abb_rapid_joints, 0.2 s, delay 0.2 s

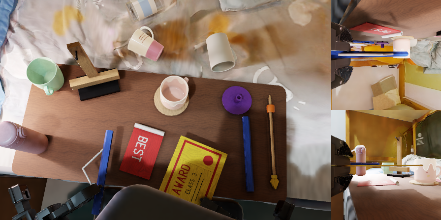R joints 11 -63 72 -104 -106 -14 52, 126 -86 144, 49 87 -2, -1 -1 -100, 3. L joints 54 42 0 -97 88 24 -62, 132 203 149, 63 -78 0, 0 0 100, 13. Camera 164 24 925, 26 3 -97, 10 -99 0
T_ROB_R: MoveAbsJ [11.1,-62.5,71.9,-104.3,-106.2,-13.8,51.6], vmax, fine, tool0;
T_ROB_R: g_MoveTo 2.6;
T_ROB_L: MoveAbsJ [53.6,41.5,0.0,-96.8,87.9,24.0,-62.0], vmax, fine, tool0;
T_ROB_L: g_MoveTo 12.7;

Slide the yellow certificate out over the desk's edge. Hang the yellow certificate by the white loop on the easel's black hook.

T_ROB_R: MoveAbsJ [10.4,-67.3,65.1,-109.5,-107.5,-6.0,49.0], vmax, fine, tool0;
T_ROB_R: g_MoveTo 0.0;
T_ROB_L: MoveAbsJ [49.3,41.1,-0.8,-104.1,87.4,29.7,-52.8], vmax, fine, tool0;
T_ROB_L: g_MoveTo 0.0;
